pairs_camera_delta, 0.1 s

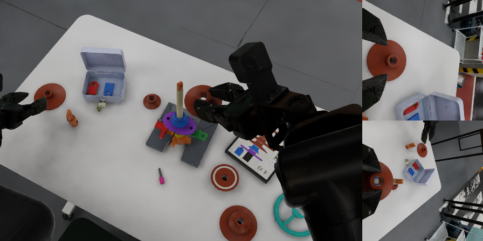R 49 -45 703, -50 -23 83, 76 -58 29, 30. L -431 -68 1031, 19 -37 91, 97 23 -11, 51. Camera 954, 0 -46 -89

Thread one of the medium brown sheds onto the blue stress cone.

R: position x=+1 y=+1 z=+1 rotation rx=-0.5 ry=+0.3 rz=-0.1 grip=-13 | L: position x=+0 y=+0 z=+0 grip=+1
